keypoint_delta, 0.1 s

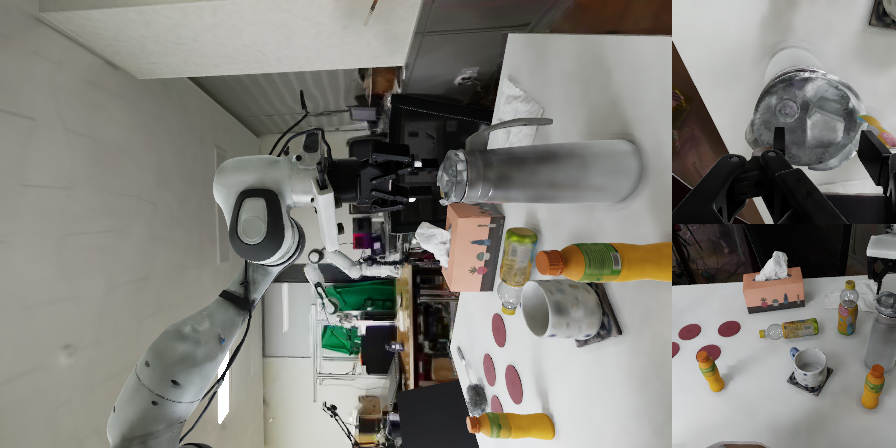R 498 114 -201, -2 100 1, 93 1 38, 54. Camera 386, 97 -7 -25, 7 100 0

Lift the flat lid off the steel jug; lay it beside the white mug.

R499510504507502500499500497
